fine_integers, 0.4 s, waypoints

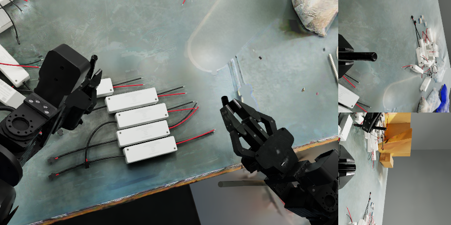R 266 -143 144, 90 44 -3, 44 -90 0, 12. L 389 77 97, 54 -65 -54, -76 -65 2, 12. Camera 188 170 719, 16 -32 -93, -26 -92 28
26617,-14257,14364,-19972,-4660,-19359,1158,38872,7746,9652,22205,-10074,11974,1211

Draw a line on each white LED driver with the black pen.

26597,-14232,14392,-19962,-4656,-19359,0,39255,6293,14069,21769,-8915,10845,0
